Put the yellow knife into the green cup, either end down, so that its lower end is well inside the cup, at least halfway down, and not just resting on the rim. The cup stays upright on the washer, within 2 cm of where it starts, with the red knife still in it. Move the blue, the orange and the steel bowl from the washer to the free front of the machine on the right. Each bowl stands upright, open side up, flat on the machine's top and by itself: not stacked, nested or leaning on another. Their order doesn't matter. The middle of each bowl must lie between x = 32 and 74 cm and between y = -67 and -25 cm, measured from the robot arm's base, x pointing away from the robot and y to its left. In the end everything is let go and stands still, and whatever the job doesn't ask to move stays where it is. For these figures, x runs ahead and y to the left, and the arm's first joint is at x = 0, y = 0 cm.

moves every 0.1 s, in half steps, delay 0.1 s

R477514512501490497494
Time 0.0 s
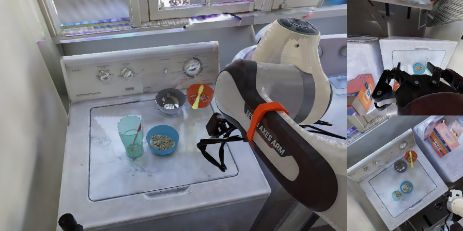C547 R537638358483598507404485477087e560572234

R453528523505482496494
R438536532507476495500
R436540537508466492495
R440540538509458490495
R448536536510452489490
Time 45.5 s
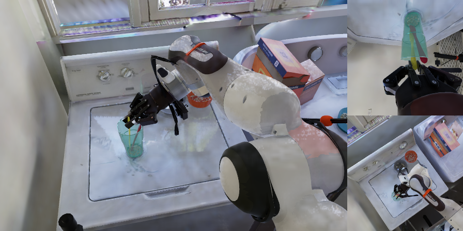C547 R461659392420547462542500409022e546591308

R500498500500500500511
hold
hold
hold
hold
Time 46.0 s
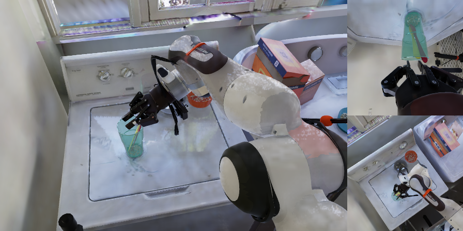C547 R461659393420547463542500409033e546591308

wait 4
R508470503501500497500
R517442508500502496500
R533434520502504490500
R550434528504504485500
R570446539508508473512
R581460549512510462512
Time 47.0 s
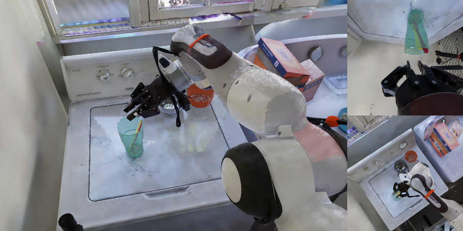C547 R464651397420550466540503408035e547589307

R566474536508508468510
R561482539511510465500
R558494542513512459500
R562506551516516453500
R564510559519518450500
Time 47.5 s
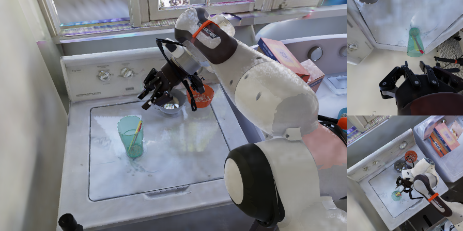C547 R476647405430567476536503407045e547588305

R567520562521520449500
R569526566521520449500
R568536564522520451500
R565542563522520451500
R562548560522520451500
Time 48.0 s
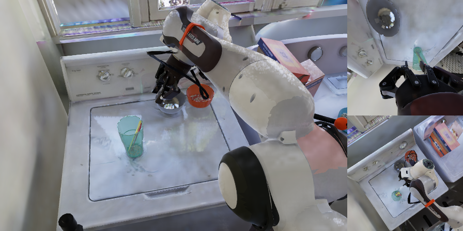C547 R488653417454588494528508404045e544587304

R556552556520522452500
R552560553520522452500
R550566552522522451500
R544568550519518459500
R537566543516516467500
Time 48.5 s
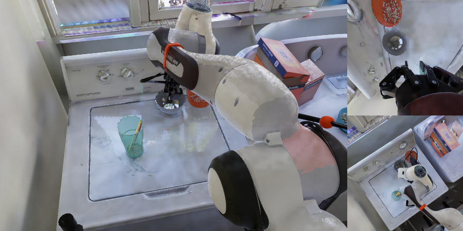C547 R496661426478597509522514403045e541588304

R534558537513514475500
R532546532511512480500
R524538524509510485500
R517532519506508489500
R513528514505508491500
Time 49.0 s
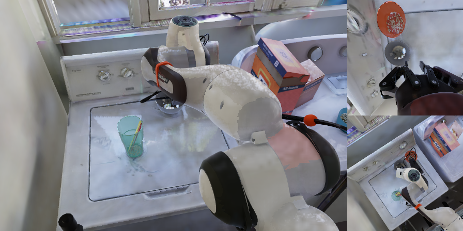C547 R500671431491598516519517403045e538590305

R510526513505506491500
R510524513505506491500
R510524513505506491500
R509524511505506491500
R509520511503506492500
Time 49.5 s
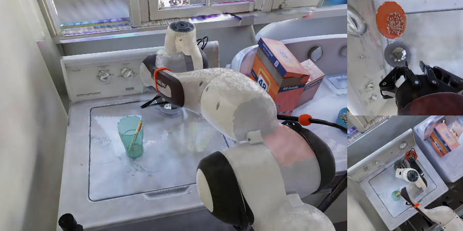C547 R500675432494598517519518403045e537591306

R509514509504506494500
R510508509504506494500
R510504509504506494500
R510504507502506495500
R510504507503506497500
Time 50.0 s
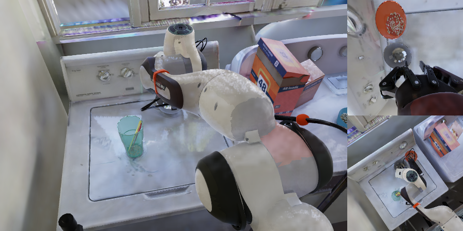C547 R500676432495598517519518403045e536591307

R510504507503506497500
R510504507503506497500
R508504508503506497500
R507504506503506497500
R507504506502504495500
R506506504502504495500
R506504504502504495500
R506504504
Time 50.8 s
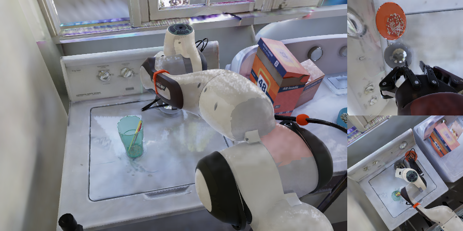C547 R501676433495598518518518403045e536591307

R506504504
R506504504
R506504504
R504504505
R502504504
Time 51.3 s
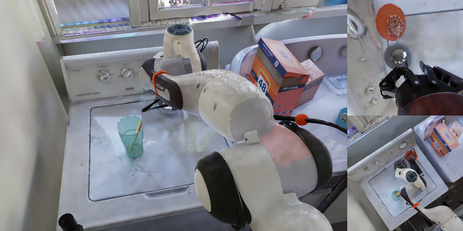C547 R501676433497598518517518403045e536591307

hold
hold
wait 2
R501524506
R500548511
R499568513
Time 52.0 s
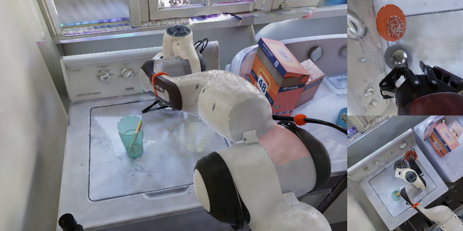C547 R501678433497598519517519403045e536592307

R499578513
R499564512
R500546509
R501522506499500503460
R500506504499500503460
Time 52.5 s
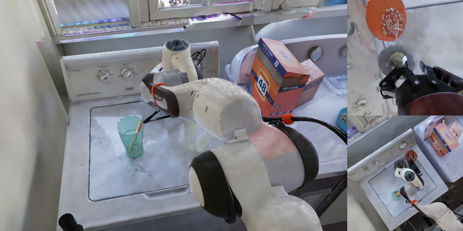C547 R501691435498598518517519403042e534596311

R501496502499500503460
R501494502499500503468
R501494502501500502478
R501494502499500503488
R502496499499500503495
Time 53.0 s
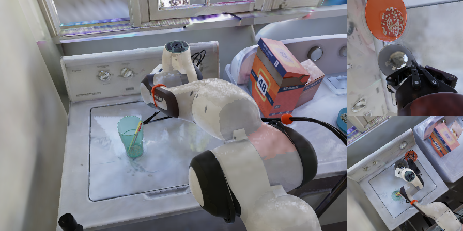C547 R501691436498598519517519403004e534597311

hold
hold
hold
hold
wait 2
R498476496
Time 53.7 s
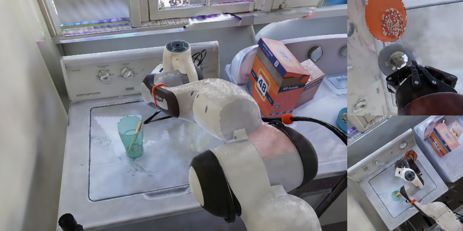C547 R502691436498598519517519403004e534596311

R495456493
R495432489
R496416482
R497432479
R498456481
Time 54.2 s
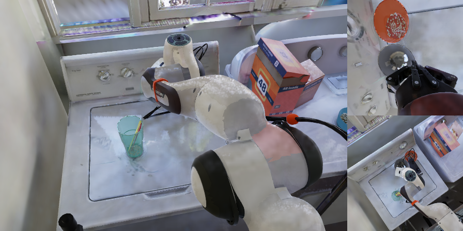C547 R502683436497598520516521404004e535595310

R497480484
R496496486
R496500486
R497500488
R498498490
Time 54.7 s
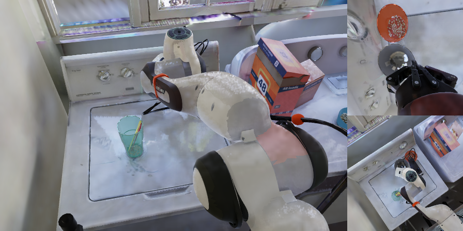C547 R502679435497598520516520403004e536593308

R499498492
R499498494
R499498494
R499498494
R499498494
R499498494
R499496494
R498496496
R499494498
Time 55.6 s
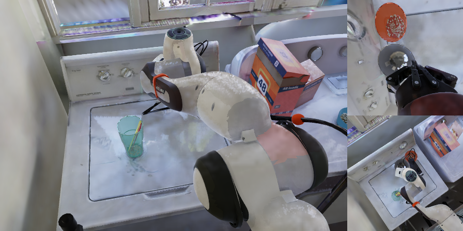C547 R502680434497598519516519403004e536593308

R499494498
R500494500
R526492484
R551488467500504500496
R573486452
R564488452
R569486448503506501496
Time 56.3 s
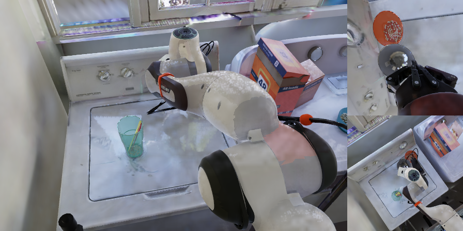C547 R509679431498599517514517402004e539590305

R570488445504508500496
R579490441504510500496
R566492451504510500496
R569490449504514500496
R573488448506518499496
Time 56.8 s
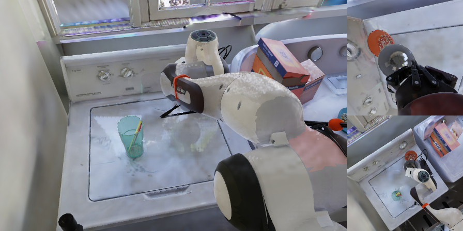C547 R520677423499599516509516402004e543583298

R580488445506522499496
R567490453506518499496
R570486451506520499496
R574484450506524499496
R583484446505528498496
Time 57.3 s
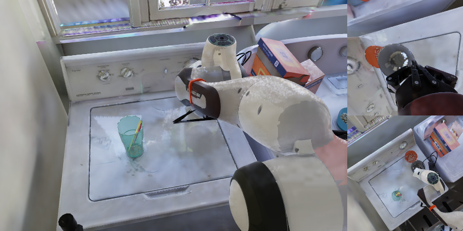C547 R533675414500599516497516401004e547578289

R570486456507522497496
R570484456507524497496
R574482454507524497496
R582482448507528497496
R569484458508522499496
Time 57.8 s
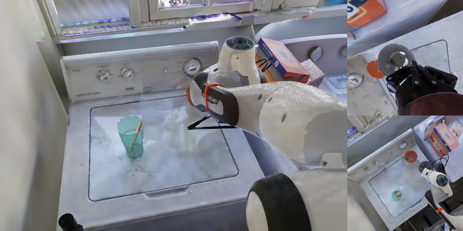C547 R546673406503599515482516403004e551574281

R571482458508522499496
R572482455508522499496
R581480451505524498496
R568484461505520498496
R572484459505520498496
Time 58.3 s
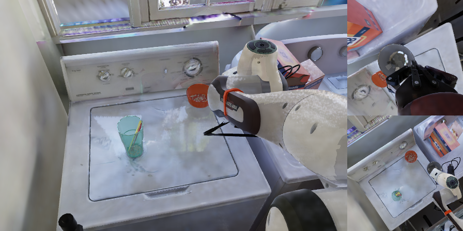C547 R559670399505599515470516406004e555572273

R576486460505520498496
R585486456505524498496
R572486464505518498496
R575488467505520498496
R578490470504522498496
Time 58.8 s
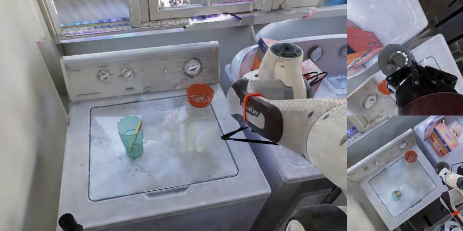C547 R572668392507599515459517410004e557571268

R589492469504526498496
R575494476504520498496
R579500480503522497496
R584502487503522497496
R594506491503526497496
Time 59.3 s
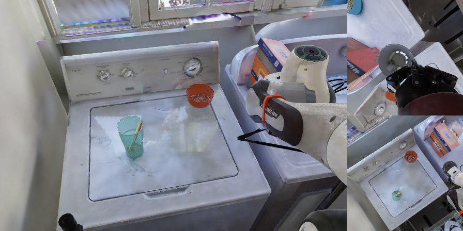C547 R585668388509599515449517416004e559570265

R600514504503526497496
R604522517503528497496
R602528532503526497496
R599534550503526497496
R597536560503524497496
